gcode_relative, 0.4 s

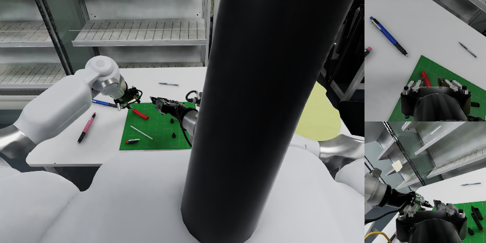R 542 124 151, 76 62 -19, 47 -72 -51, 31. L 615 221 59, 51 -11 -85, 37 -87 33, 32. Camera -102 29 688, 70 1 -71, -2 -100 -3

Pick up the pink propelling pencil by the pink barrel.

T1 G91 G1 X-2.7 Y1.6 Z0.7 A0.0 B0.0 C0.0 S32.1
T2 G91 G1 X3.8 Y28.9 Z-3.6 A30.7 B-9.2 C-37.3 S32.9
